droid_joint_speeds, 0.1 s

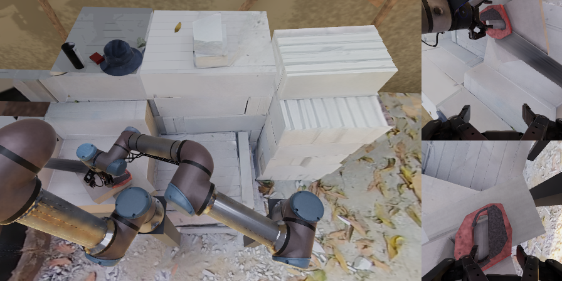R joints 158 -18 40 -112 -89 -41, 201 546 396, -1 1 -100, -94 -33 1, 66. L joints 154 -69 113 -133 -136 37, 283 760 616, 64 -33 -69, -25 77 -59, 87. Camera -199 48 1537, 49 -1 -87, 2 -100 2

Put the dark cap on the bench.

[0.00, 0.00, 0.00, 0.00, 0.00, 0.00, 0.24, 0.00, 0.00, 0.00, 0.00, 0.00, 0.00, 0.00]
